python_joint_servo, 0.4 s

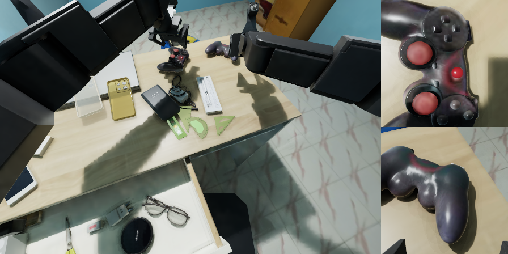R joints -69 27 84 -84 -77 -60 25, 755 -162 107, 85 -7 -53, -5 -100 4, 57. L joints 71 -16 -64 55 69 13 -71, 766 90 106, 32 -26 -91, -36 -92 13, 92. Torso joints 120. Base. Camera 220 26 423, 50 0 -87, 1 -100 0
right.servo_j([-1.203, 0.473, 1.468, -1.469, -1.336, -1.045, 0.432])
right.gripper.move(0.057)
left.servo_j([1.238, -0.271, -1.111, 0.953, 1.211, 0.220, -1.238])
left.gripper.move(0.092)
torso.move(0.120)
base.move(0.000, 0.000, 0.000)

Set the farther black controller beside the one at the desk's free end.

right.gripper.move(0.058)
left.servo_j([1.263, -0.280, -1.104, 0.986, 1.212, 0.232, -1.245])
left.gripper.move(0.093)
